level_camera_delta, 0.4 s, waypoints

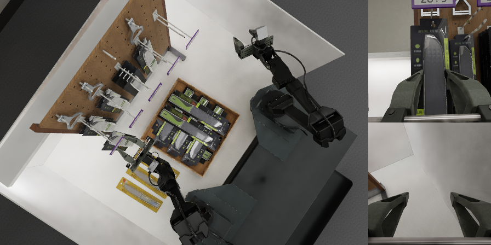R 249 1164 421, -41 56 72, 89 9 44, 68. L -232 1067 -23, -73 -44 52, 58 1 82, 38. Camera 1436, 0 100 5, 100 0 0

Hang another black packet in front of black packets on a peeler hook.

R500500500500500500501 L476505516501501502462
